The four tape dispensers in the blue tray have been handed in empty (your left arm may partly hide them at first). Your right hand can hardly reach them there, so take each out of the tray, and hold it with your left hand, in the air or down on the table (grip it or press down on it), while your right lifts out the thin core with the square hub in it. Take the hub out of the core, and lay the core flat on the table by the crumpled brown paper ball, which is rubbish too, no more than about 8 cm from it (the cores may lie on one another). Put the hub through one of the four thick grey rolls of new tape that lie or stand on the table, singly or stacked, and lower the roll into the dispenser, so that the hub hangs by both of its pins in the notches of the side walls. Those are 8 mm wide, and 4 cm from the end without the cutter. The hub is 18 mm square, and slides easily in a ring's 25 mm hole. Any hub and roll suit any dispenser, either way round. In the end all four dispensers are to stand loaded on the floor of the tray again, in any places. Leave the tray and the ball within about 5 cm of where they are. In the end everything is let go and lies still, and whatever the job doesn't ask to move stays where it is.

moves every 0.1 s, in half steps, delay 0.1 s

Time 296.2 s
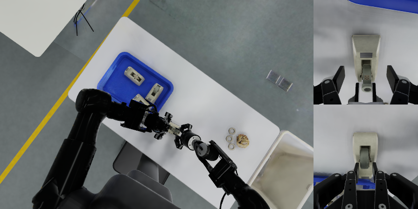C588 R530735218460590518544502590029e577631173 L518733224532594486457501410071e454634251

R530468488
R533470487
R534470485
R535470484
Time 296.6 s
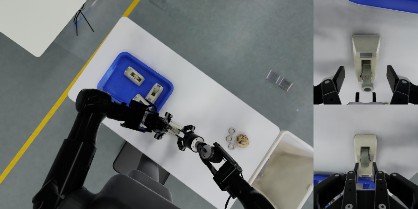C588 R533732216460590518544502590029e580628171 L518733224532594486457501410071e454634251

R536470482
R536470482
R537470480
R537470480
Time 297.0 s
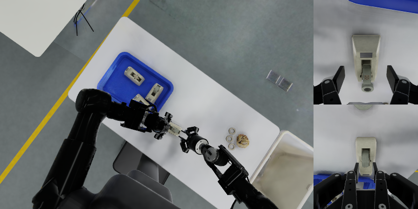C588 R537729215460590518544501590029e584625169 L518733224532594486457501410071e454634251

R536470482
R536470482
R536472482
R530478485
